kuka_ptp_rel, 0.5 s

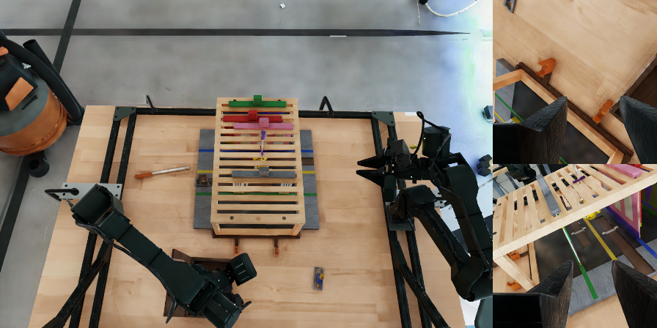R joints -75 19 29 -56 -57 -21, 72 -291 214, 18 91 -37, 90 -30 -31, 30. L joints -35 121 98 -54 -30 30, -198 44 116, 29 -45 -84, -37 76 -53, 39. Camera -297 12 1047, 41 1 -91, 2 -100 0

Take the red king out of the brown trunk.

L: PTP_REL {A1 -0.17, A2 -0.73, A3 -0.02, A4 -1.56, A5 0.32, A6 1.15}
L: GRIP(39.6)
